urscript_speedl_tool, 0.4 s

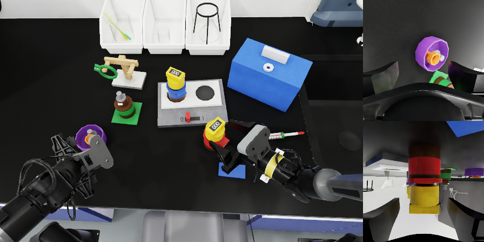R 88 601 289, -69 27 67, -70 1 -72, 79. L -292 599 226, -20 80 57, -39 -60 70, 78. Camera 697, -4 87 48, 100 4 0

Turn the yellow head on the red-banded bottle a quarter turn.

speedl(in_tool([0.015, -0.032, -0.124, 0.43, 0.71, -0.04]), a=5) # right
rq_move(20) # right
speedl(in_tool([0.000, 0.000, 0.000, 0.00, 0.00, 0.00]), a=5) # left
rq_move(20) # left
